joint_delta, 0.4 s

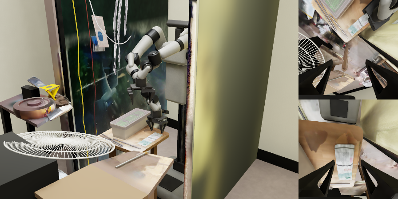R joints -58 0 -86 -72 -39 -24 -62, 353 124 44, -1 2 -100, -11 99 2, 71. L joints -95 25 -96 -52 19 -19 -72, 533 164 285, -1 0 -100, -83 55 0, 89. Camera 1645 1198 853, -71 -62 -34, -66 75 0

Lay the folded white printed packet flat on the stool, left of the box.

R389607516343599521447501 L500500500500500500500499
